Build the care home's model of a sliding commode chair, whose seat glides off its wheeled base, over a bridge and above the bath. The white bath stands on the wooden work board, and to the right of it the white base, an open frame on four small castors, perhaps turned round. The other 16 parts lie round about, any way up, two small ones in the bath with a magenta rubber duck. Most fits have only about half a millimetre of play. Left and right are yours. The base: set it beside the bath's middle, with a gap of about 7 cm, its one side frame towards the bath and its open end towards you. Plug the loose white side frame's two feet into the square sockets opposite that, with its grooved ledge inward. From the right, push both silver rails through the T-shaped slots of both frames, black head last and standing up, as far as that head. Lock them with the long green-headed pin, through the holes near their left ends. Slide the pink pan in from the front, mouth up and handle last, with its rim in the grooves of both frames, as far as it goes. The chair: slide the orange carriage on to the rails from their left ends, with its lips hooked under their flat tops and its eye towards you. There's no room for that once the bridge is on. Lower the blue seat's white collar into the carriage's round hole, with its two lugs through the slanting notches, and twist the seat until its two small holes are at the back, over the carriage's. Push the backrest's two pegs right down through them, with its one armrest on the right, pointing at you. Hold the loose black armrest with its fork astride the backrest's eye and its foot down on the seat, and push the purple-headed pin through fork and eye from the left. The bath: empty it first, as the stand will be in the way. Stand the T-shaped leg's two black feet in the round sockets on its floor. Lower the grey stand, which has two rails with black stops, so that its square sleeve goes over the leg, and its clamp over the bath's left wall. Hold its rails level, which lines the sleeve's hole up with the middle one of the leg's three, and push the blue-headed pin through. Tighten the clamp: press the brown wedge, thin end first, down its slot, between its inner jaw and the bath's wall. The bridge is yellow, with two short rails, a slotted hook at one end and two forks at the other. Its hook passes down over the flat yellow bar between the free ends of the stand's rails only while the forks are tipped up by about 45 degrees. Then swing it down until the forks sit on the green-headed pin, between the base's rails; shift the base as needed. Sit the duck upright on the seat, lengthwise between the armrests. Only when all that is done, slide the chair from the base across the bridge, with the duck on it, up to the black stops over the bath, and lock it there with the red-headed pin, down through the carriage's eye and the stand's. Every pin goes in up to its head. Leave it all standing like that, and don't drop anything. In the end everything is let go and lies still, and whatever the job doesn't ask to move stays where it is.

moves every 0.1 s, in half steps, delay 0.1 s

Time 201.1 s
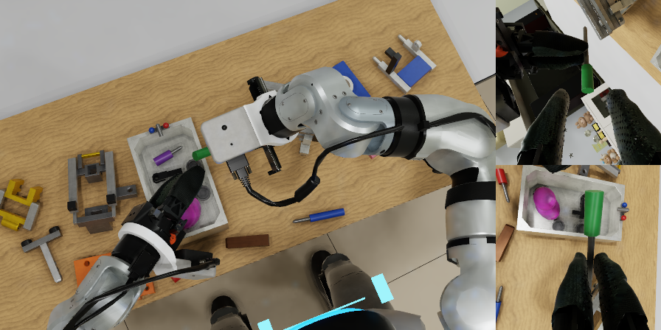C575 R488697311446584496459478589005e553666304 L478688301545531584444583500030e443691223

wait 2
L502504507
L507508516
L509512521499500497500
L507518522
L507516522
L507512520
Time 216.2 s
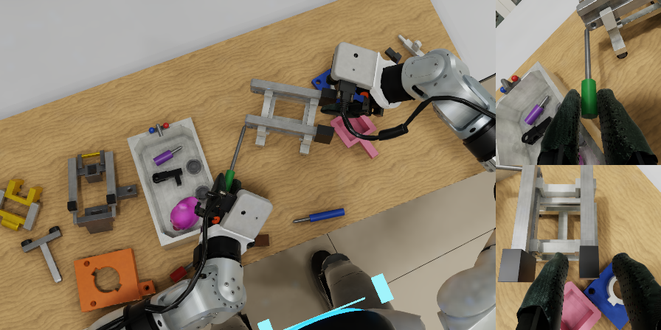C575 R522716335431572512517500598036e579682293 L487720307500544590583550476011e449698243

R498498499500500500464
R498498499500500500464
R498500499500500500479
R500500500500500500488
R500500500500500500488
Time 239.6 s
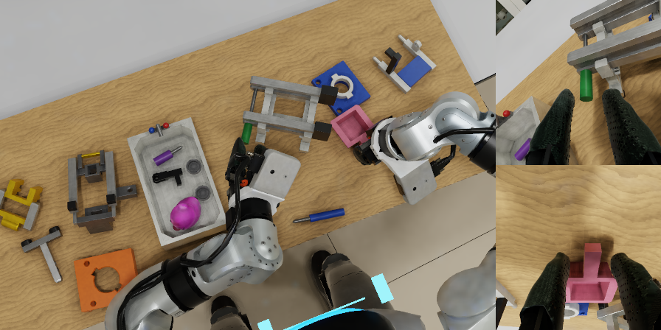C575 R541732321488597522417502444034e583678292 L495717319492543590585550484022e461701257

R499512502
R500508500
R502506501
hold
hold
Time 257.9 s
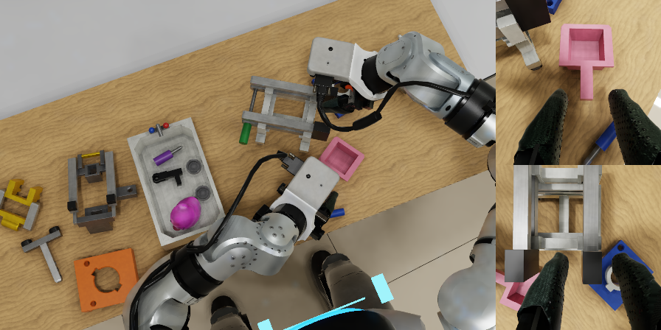C575 R522716336451587508519501598036e573670299 L522726305542570557580501441032e465702260

R500500500501500498464
R500500500500500500479
R500500500500500500488
R498498499500500500488
R498498499500500500488
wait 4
R499500502 L507512509
L513520516
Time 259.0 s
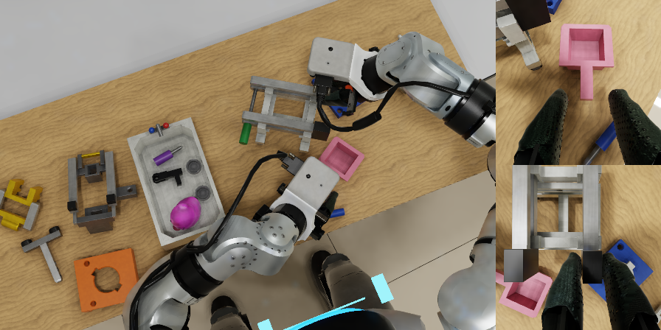C575 R522716336452587508519501598014e573670299 L522726305542570557581501441032e466702260

L513522516
L508518514
L506516511
L506514511
L508512512
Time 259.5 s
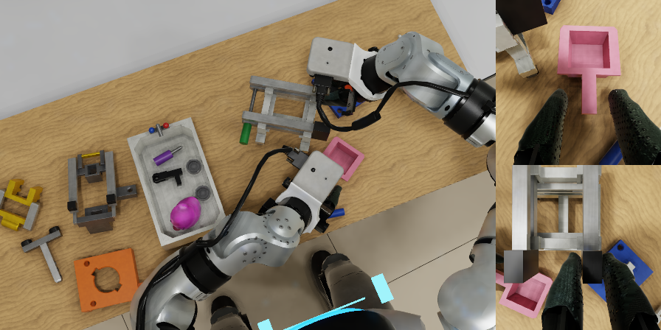C575 R522716336452587508519501598014e572670300 L524730308541571557581501441032e468703260

L507510509
L505508508
L503506508
L505504508
L505504508
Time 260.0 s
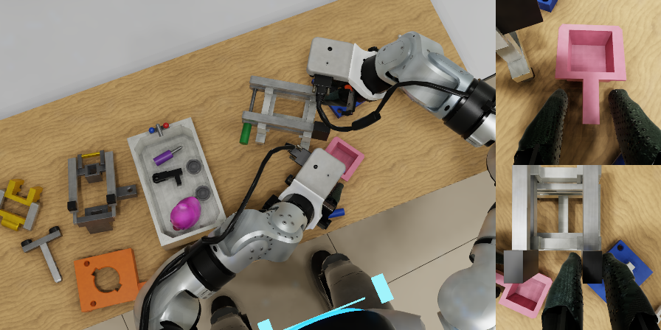C575 R522716336452587508519501598014e572670300 L525733310541571557581500441032e469703261

L504502506
L503500503
L504498501
L502496501
hold
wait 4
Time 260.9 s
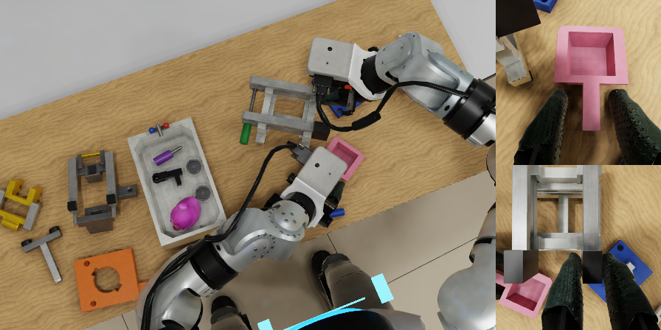C575 R522716336452587508519501598014e572670300 L525733311541571557581500441032e469703261

hold
hold
L502500501500500500467
L500500500500500500467
L500500500500500500481
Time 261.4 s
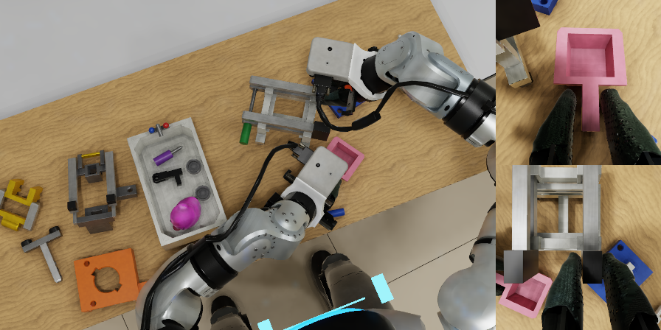C575 R522716336452587508519501598014e572670300 L526733311541571558581501441015e469703261

L500500500500500500489
L499500502500500500489
L500500500500500500489
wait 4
L494492487501496498490
L489484474501492498490
L475478465501480496490
L463476462502472494490
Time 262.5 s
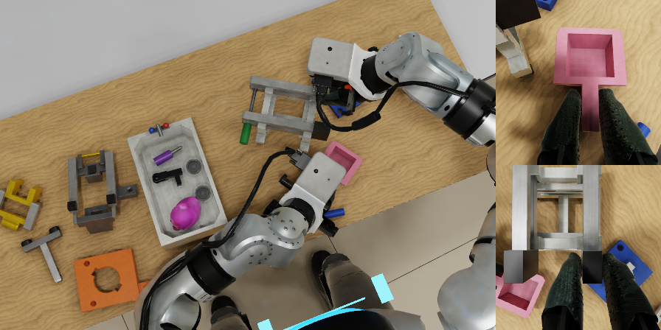C575 R522716336452587508519501598014e572670300 L524732308539570559583501444011e468704259

L448474473501466496490
L441474486501466498490
L459482495501476498490
L464490503499480497490
L468492511498482499490
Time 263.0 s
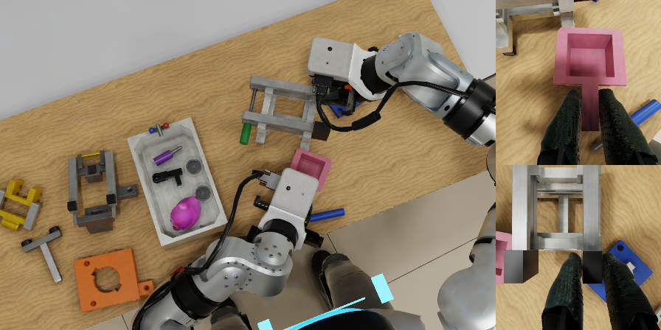C575 R522716336452587508519501598014e572670300 L514727304526569568593500464011e466708253

L468494511496482500490
L472496511496484500490
L480500507497488501490
L482502508497490501490
L483504511497492501490
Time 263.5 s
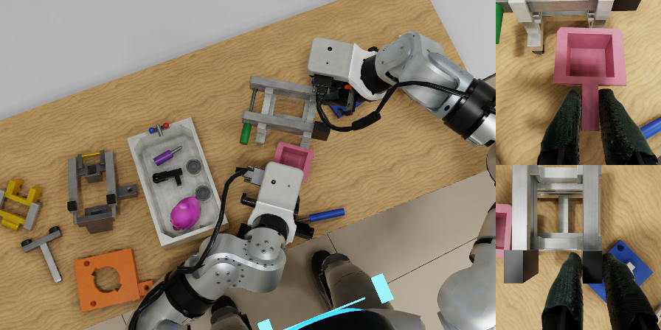C575 R522716336452587508519501598014e572670300 L509726306519569570596500474011e465708253

L482506512497492501490
L484504513497492501490
L484504513497492501490
L485504511497494501490
L492504505
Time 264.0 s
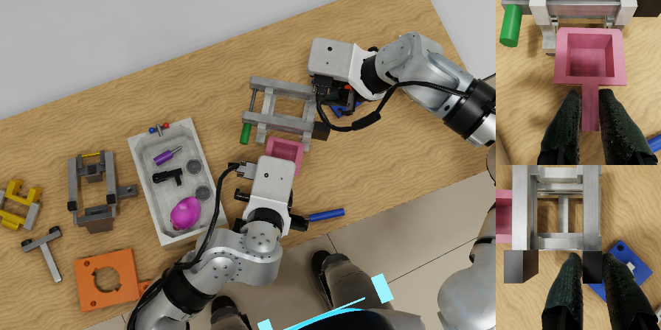C575 R522716336452587508519501598014e572670300 L506726308515570570598501478011e465707254

L494502504
L495502502
L495502502
L496502500
L496502500
L496502500
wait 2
L499504504500498500490
L500506506501498498490
L499506508
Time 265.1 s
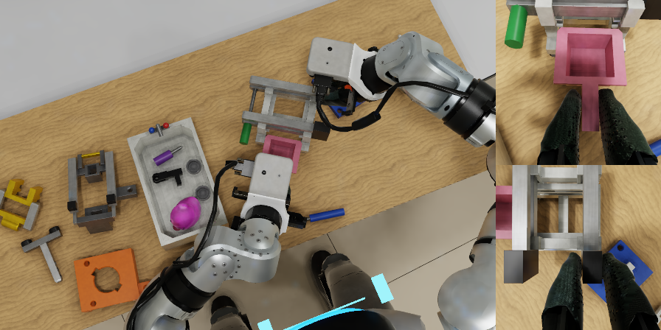C575 R522716336452587508519501598014e572670300 L505726309514571569598500479011e465707254

L500504506
L499504504
hold
hold
hold
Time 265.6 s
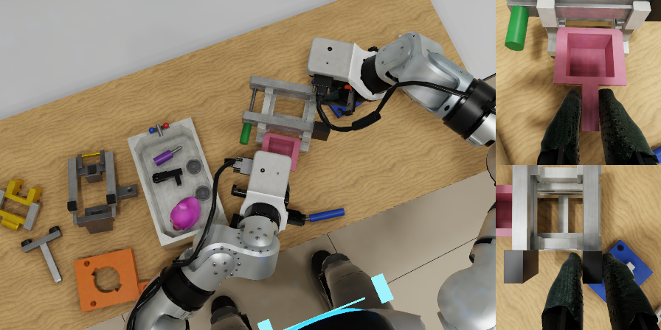C575 R522716336452587508519501598014e572670300 L505727310514570570598500480011e465707254

L501500503
L503500503
L502500505
L503498508
L505498510
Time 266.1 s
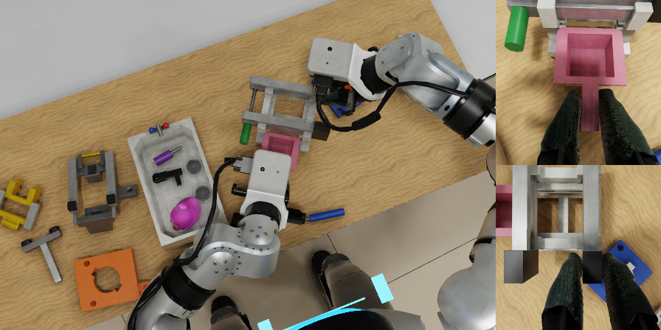C575 R522716336452587508519501598014e572670300 L505727310514571569598500480011e465707254

L505498508
L504500506
hold
hold
hold
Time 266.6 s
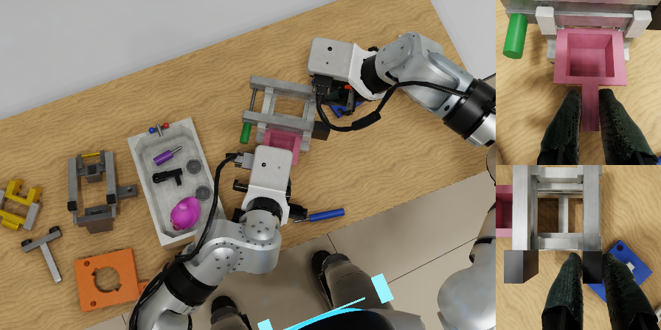C575 R522716336452587508519501598014e572670300 L505727312514570570598500480012e466706255

hold
L502500507
L503500514
L504500519
L503502520
L505500521
L505500521
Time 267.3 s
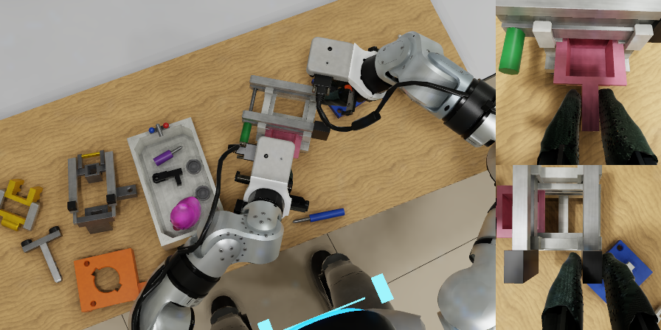C575 R522716336452587508519501598014e572670300 L506727315514570570598500480012e466705257

L504500519
L504502519
L505500519
L505500521
L505500521
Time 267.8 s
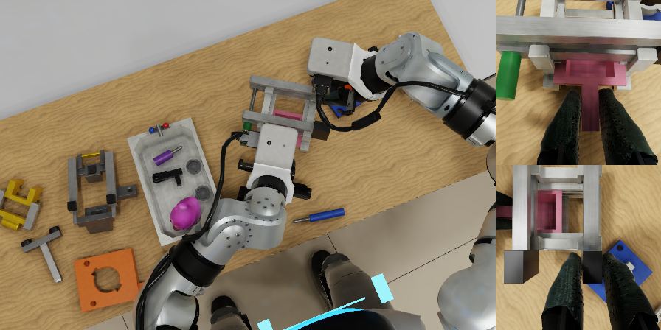C575 R522716336452587508519501598014e572670300 L507727320514570570598500480012e468703260

L503502520
L501502513
L502502511
L502500511
L502502511
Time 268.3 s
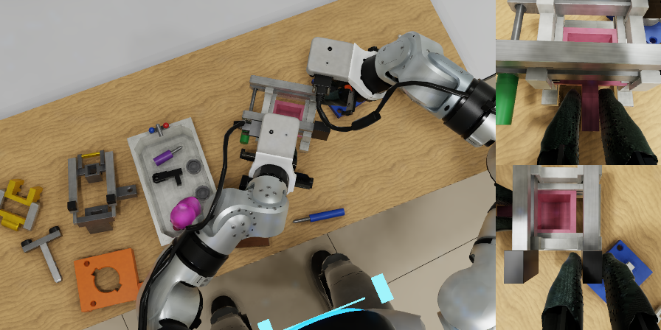C575 R522716336452587508519501598014e572670300 L508727323514570570598500480012e469702262

L503502510
L501502509
L501502509
L501500509
L500502504
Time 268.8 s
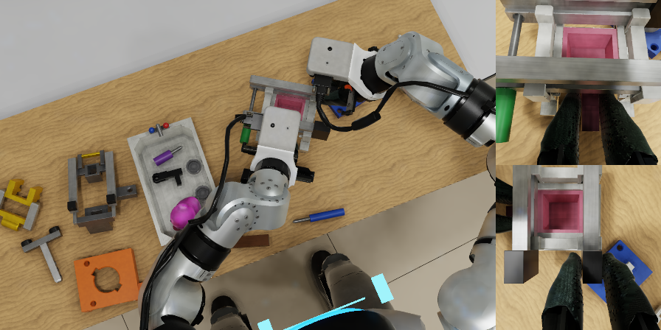C575 R522716336452587509519500598014e572670300 L508727325514570570598500480012e470701263

L501502503
hold
hold
hold
hold
L499500497
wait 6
L501500498498500499514
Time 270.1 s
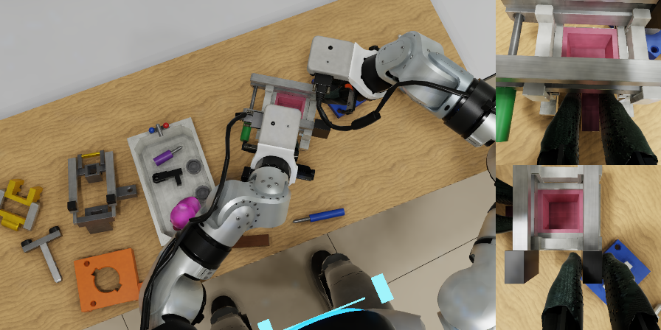C575 R522716336452587509519500598014e572670300 L508727326514570570598500480012e470700264

L501500498498500499507
hold
hold
hold
hold
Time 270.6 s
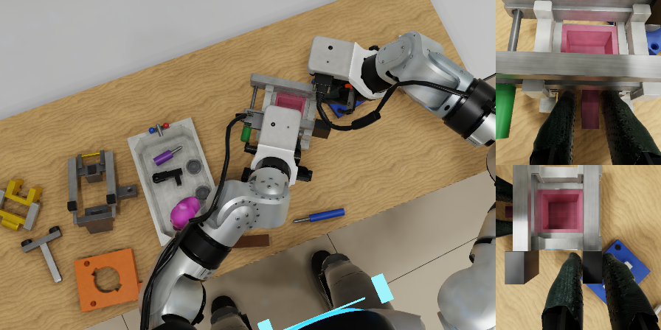C575 R522716336452587509519500598014e572670300 L508727325514571569598500480018e470700264

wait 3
L498494493
L497486486
L499478480
L496476481
L495478481
L495478479
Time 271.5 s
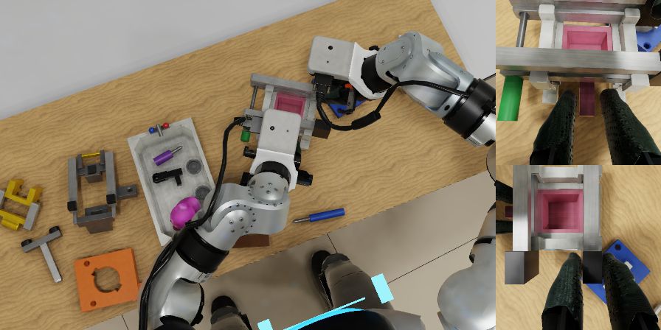C575 R522716336452587509519500598014e572670300 L508723323514571569598499480018e470701263

L495478479
L495478479
L495478479502502501500e501510492
L496480477e501510492
L495486485
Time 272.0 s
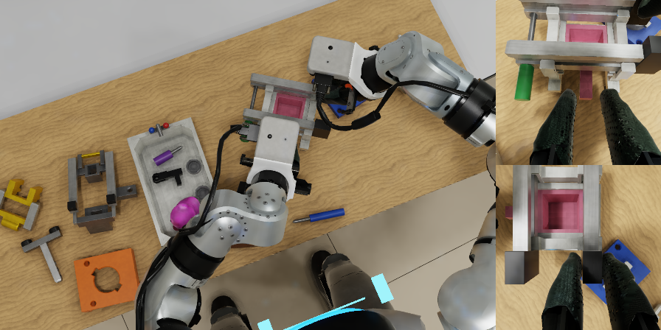C575 R522716336452587509519500598014e572670300 L507719318514571569598500480018e469701262

L498492493
hold
hold
hold
R500500500500500500515 L498500499502500501521
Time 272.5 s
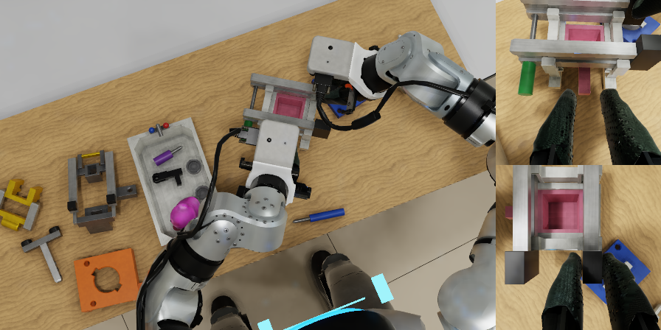C575 R522716336452587509519500598014e572670300 L507717317515570570598499480018e469702262

R500500500500500500515 L501500498500500500521
R502500501502500501512 L500500500500500500512
hold
hold
hold
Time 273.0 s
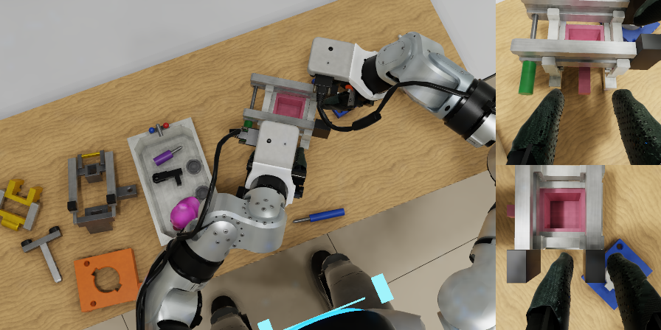C575 R522716336452587509519501598028e573670299 L507717317515570570598499480038e469702262

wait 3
R504490500
R511482500
R514476497
R510472495
R508470495
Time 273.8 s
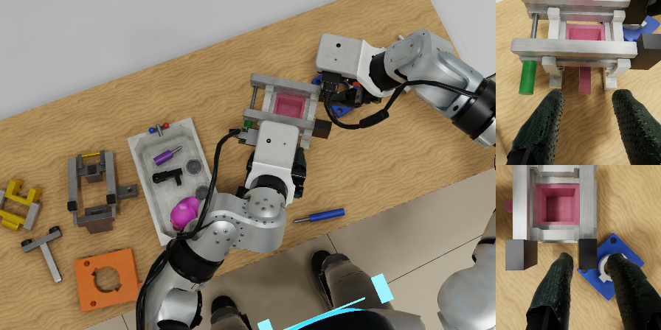C575 R525713336452587511520499598028e574668299 L507717317515570570598499480038e469702262

R510470495
R505480498 L498496484506504502500
R499488497 L495490468511508504500
R496496499 L498488461518520509500
R498496499 L499490463523528513500e462504470
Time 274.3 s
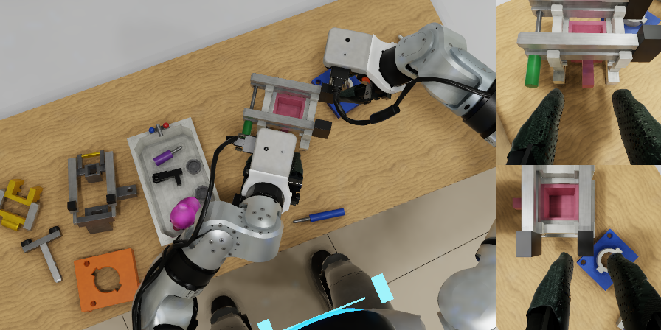C575 R527709336452587511520499598028e576666298 L506717314515568572597502477038e467703260

R498496499 L496494466524534516500e458500469
R498496499 L492498465522536519500
R498496499 L494500461516540519500
R498496499 L487498463515538523500
R498496499 L481500460508536523500
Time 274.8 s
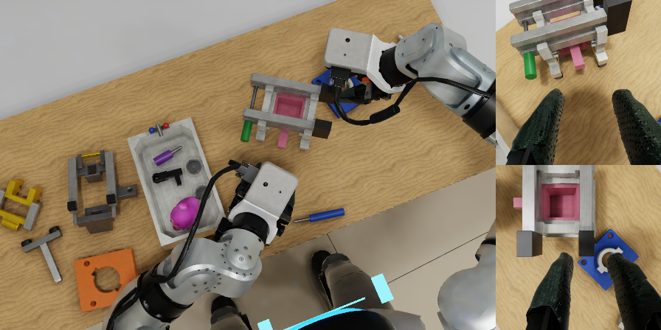C575 R527709336452587510519499598028e576666298 L504716306527560575587519454038e458702253

R497496501 L479502460505536526500e449460471
R497496501 L473504459501534526500e446446473
L477504459497536525500
L478508457491534524500
L473506459488532525500
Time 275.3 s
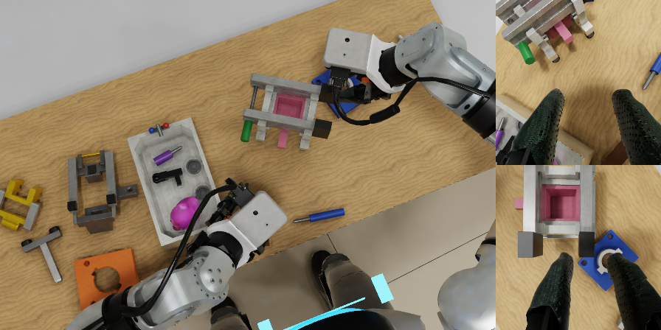C575 R527709336452587510519499598028e576666298 L498716297535565568566534433038e447692246

L467508459483530528500e472434478
L461510461480526529500e476432480
L461512461476524527500
L463516458473522526500
L457516462472518528500
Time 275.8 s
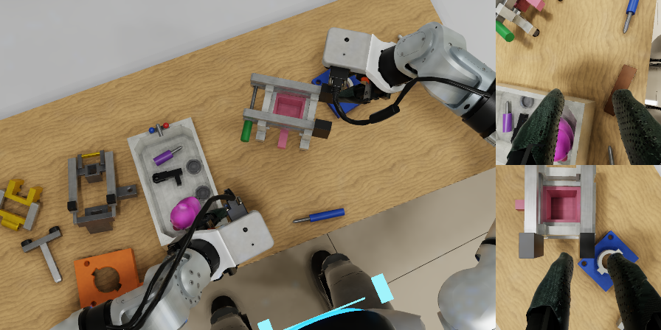C575 R526709336452587510519499598028e576666298 L490717289532580550541536416038e442678242

L454514465469516529500
L453514467468512528500
L449516465466508527500
L446516468464502527500
L445514470464500527500
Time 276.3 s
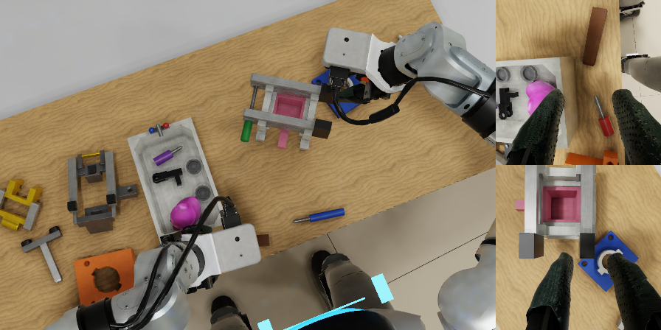C575 R526709336452587510519499598028e576666298 L481718280518595527523522405038e441669243

L447514471463498524500
L445516470461498523500
L444518472472496517500
L447518475484496509500
L454514480492498503500
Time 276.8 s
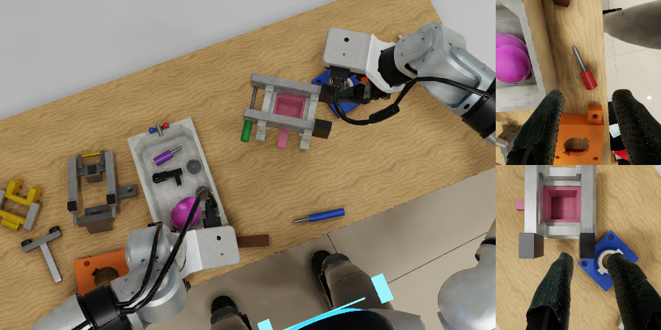C575 R526709336452587510519499598028e576666298 L470721274502600503520502402038e443663243

L465510486e495492470
L474506494
L481510495
L483512493
L480512496
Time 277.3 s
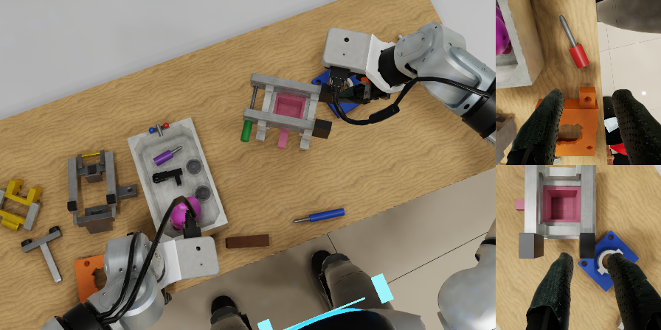C575 R526709336452587510519499598028e576666298 L464722270502600500520500402038e441662237

L480512496
L481512495
L481512495
L484510496
L489506500
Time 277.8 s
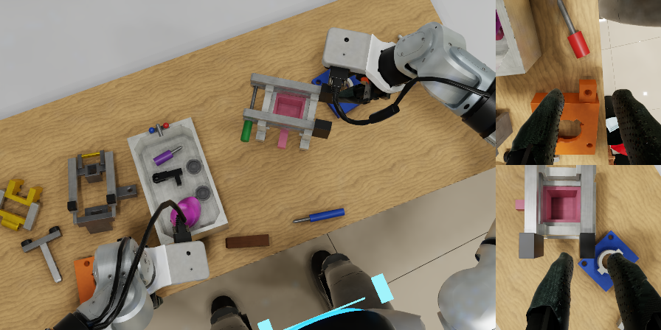C575 R526709336452587510519499598028e576666298 L461724269501600501520501402038e441663234

L493504502
L494504500
L494504500
L494504500
L494504500
L494504500
L494504500
L496502500
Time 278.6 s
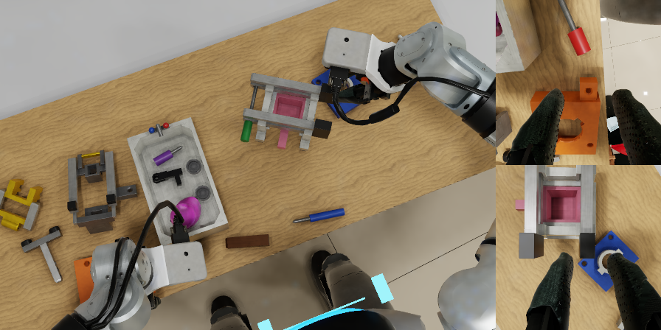C575 R526709336452587510519499598028e576666298 L460724269501600501520501402038e441663233

hold
hold
hold
L498510499
L497518497499498502500
L495524496
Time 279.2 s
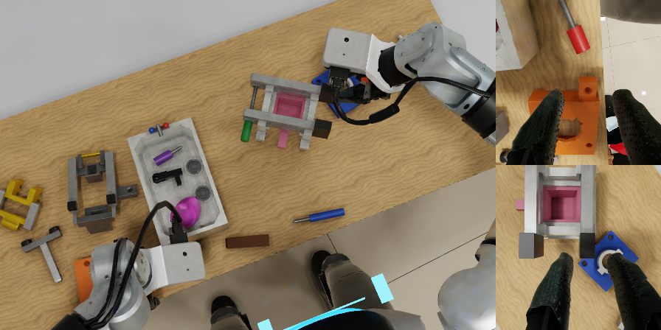C575 R526709336452587510519499598028e576666298 L460726269501600500521500402038e441663233

L497524497
L498524499
L499522502
L501518503
L502518501
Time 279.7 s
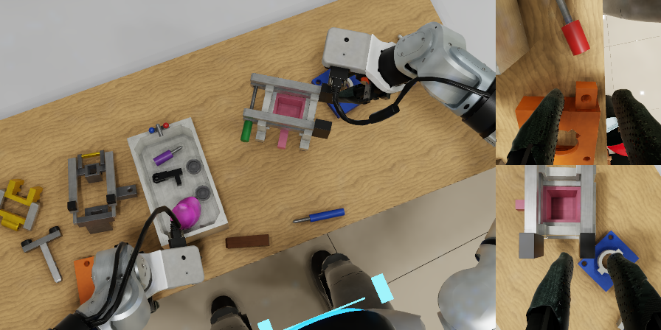C575 R526709336452587510519499598028e576666298 L459731268500600500522500402038e440665234

L502512501
L502510501
L501510503
L502512501
L502512501
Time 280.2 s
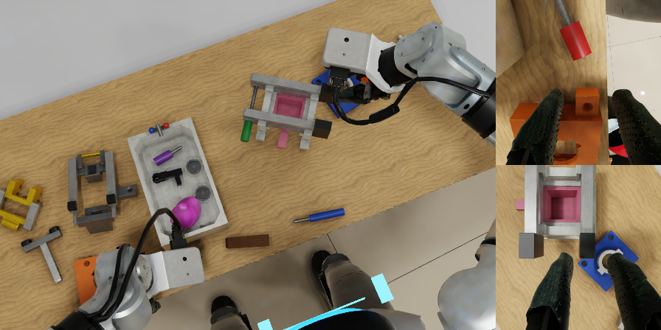C575 R526709336452587510519499598028e576666298 L459733268500600500522500402038e440666235

L504508501
L504504501
hold
hold
L502500501500500500461
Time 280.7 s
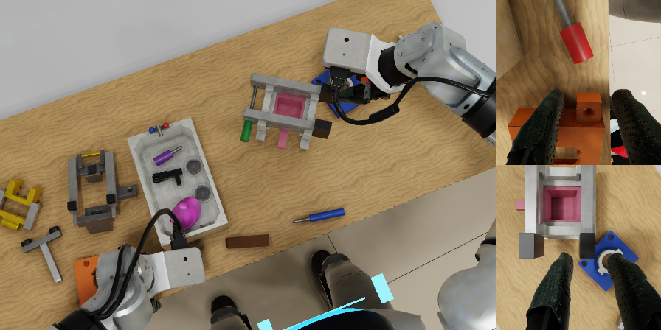C575 R526709336452587510519499598028e576666298 L459735268500600500522500402038e440667235

L502500501500500500461
L503500499498500499476
L503500499499500497483
L503500499499500497483
L503500499500500500483
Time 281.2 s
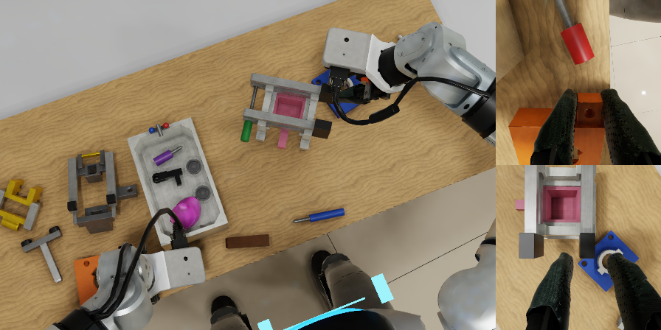C575 R526709336452587510519499598028e576666298 L459735269500600500522500402018e440667235

hold
hold
hold
L504500500
hold
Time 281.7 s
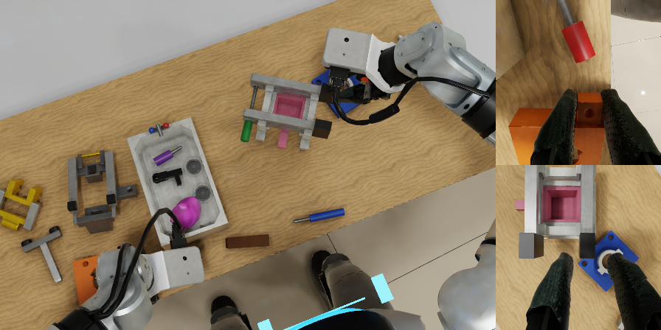C575 R526709336452587510519499598028e576666298 L459735269500600500522500403018e440667235

hold
R500486494503494499500 L507482505
R500472489506488500500 L512462509
R498470484514476501500 L523448518509512493490
R493476484521468502500 L530446522518522488490
R489478483525460501500 L539450526524530483490
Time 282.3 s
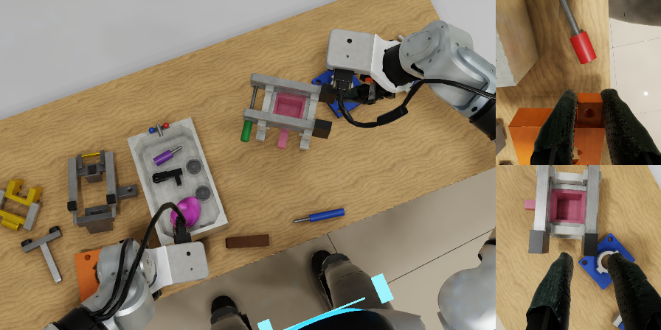C575 R526705334450586510511495599028e577664297 L461729270502600503519502402018e440665235

R488480482525460501500 L542452531527534485490
R488480482525460501500 L545454533527536485490
R484480481525460503500 L547454533527536485490
R485480479525460503500 L551454535527536485490
R485480477525460503500 L552452537529534486490
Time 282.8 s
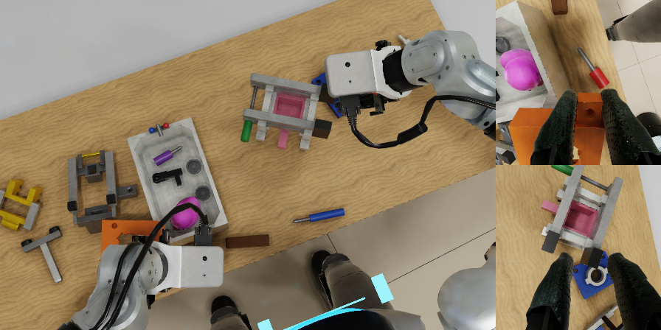C575 R524700330446584510482477596028e581662294 L471719276516597518496519402018e441663231

R483480476525460501500 L552454537529534486490
R482480476525460503500 L555454536529536486490
R482480476525460503500 L555456536528536487490
R482480476525460503500 L554456538530534488490
R480480475527460502500 L553460536530534488490
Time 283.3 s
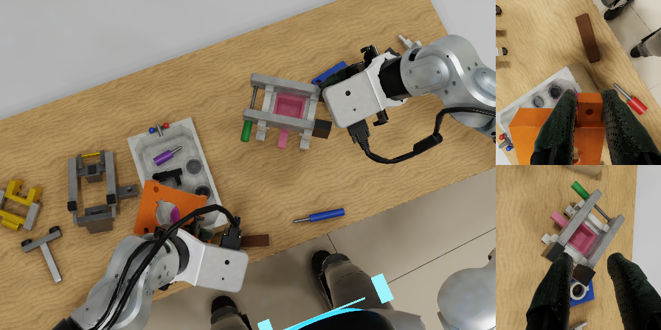C575 R520695326441580508456460581028e583661293 L482711283532590530473539412018e441662232

R480482473525460501500 L551462535530534488490
R482484474525460501500 L545464533530534488490
R482482474525460503500 L544468530530534490490
R480482473525460503500 L539470526530536490490
R479482472525460503500 L537472525530536490490
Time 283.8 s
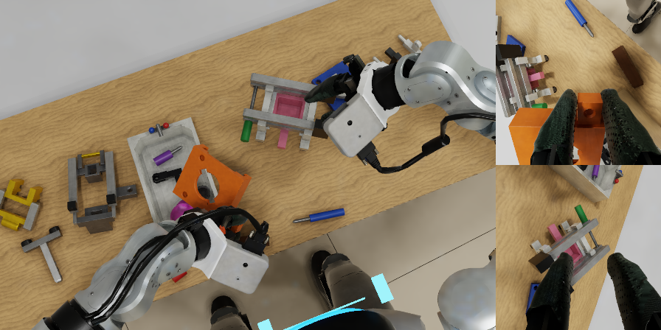C575 R515691321438578505437446556028e583661293 L494705288549580535456558431018e441662237

R479484472525460503500 L531476521531536493490
R478482474526460504500 L525478518531534493490
R480484475525460501500 L518482514531534493490
R481484478525462501500 L515484512531536493490
R482486480525462503500 L508486507521524495490
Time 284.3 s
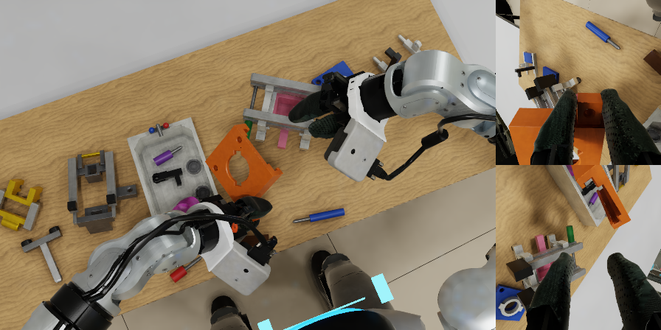C575 R511688315436576500426437523028e581661294 L500702291563569535444572458018e441664240

R484488481525462503500 L502488505511510498490
R483488483525462503500 L500488504
R485490483525462503500 L500490506
R486492486525462503500 L500490506
R488494487523464502500 L500490504
